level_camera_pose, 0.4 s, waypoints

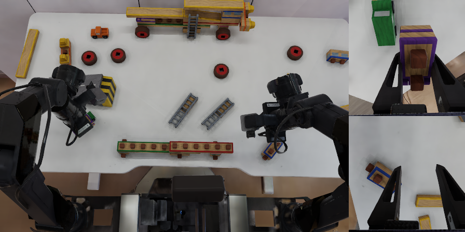R 254 837 252, -22 97 14, -8 -16 98, 43. L -270 856 259, 0 100 -1, 66 0 -76, 31. Camera 954, 0 95 32, 100 0 0
R563709313478597514492484598043 L433714315500600499566500424031

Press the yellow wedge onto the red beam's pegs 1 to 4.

R602711324494599510485489598042 L452710307500600500528500404000
